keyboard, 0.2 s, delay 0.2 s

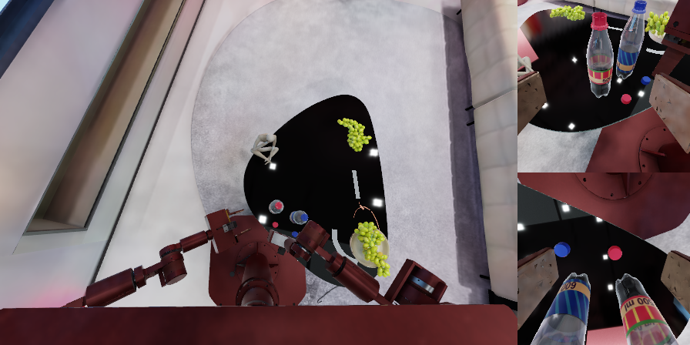R 107 827 -93, -6 100 2, -93 -6 36, 74. L -55 753 -15, 82 47 33, 38 0 -93, 74. Base. Head 0 76. Camera 995, 1 97 24, 100 -1 0

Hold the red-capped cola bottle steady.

esc
